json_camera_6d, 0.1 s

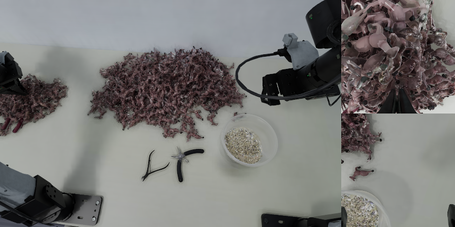R 279 -47 454, 2 21 98, 99 -15 1, 98. L -474 -71 589, 4 40 92, 87 -47 16, 4. Camera 548, -5 -40 -91
{"right": {"position": [0.279, -0.047, 0.454], "rotation": [-0.147, -0.966, 0.212, 0.989, -0.149, 0.008], "gripper": 0.098}, "left": {"position": [-0.474, -0.071, 0.589], "rotation": [-0.495, -0.788, 0.366, 0.868, -0.470, 0.164], "gripper": 0.004}}

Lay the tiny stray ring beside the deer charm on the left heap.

{"right": {"position": [0.279, -0.047, 0.454], "rotation": [-0.147, -0.966, 0.212, 0.989, -0.149, 0.008], "gripper": 0.098}, "left": {"position": [-0.478, -0.065, 0.602], "rotation": [-0.489, -0.787, 0.377, 0.871, -0.463, 0.165], "gripper": 0.000}}
